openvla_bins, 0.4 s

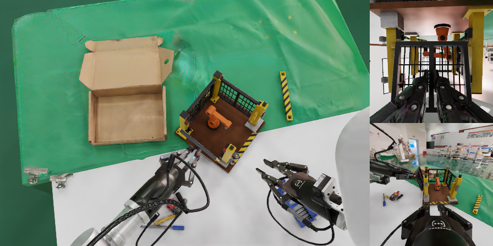R 226 127 888, -60 -34 73, 68 -70 24, 28. L 34 72 882, 63 -60 50, -76 -62 21, 8. Camera 988, 0 -33 -94

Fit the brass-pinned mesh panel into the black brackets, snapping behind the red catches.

128 128 128 128 128 128 60 130 122 130 132 130 143 0
